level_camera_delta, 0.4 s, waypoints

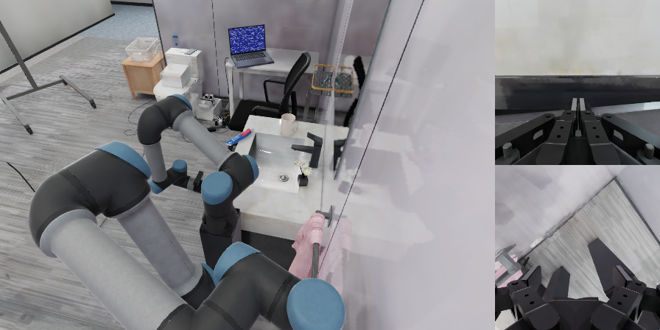R 88 679 135, -1 100 0, -80 -1 -60, 85. L -148 1209 1036, 95 20 -22, -23 0 -97, 1. Camera 1557, 0 69 72, 100 0 0

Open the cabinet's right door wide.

R500500500 L502485500506500525499
